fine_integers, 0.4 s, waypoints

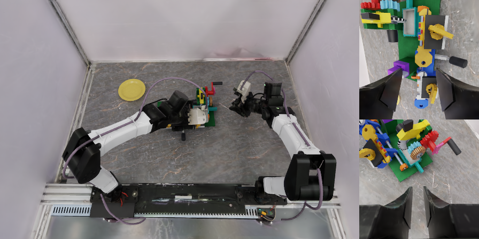R 343 -194 168, 51 72 -46, 85 -51 13, 21. L 300 19 149, 45 -49 -75, -88 -7 -48, 61. Camera -160 0 962, 48 4 -88, 2 -100 -3
34281,-19378,16763,-20297,-12527,-13349,2053,30035,1865,14902,20048,-21338,11094,6087

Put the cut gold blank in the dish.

34738,-21134,18217,-19974,-10213,-14322,2018,30252,1601,13750,19935,-21728,10811,6180
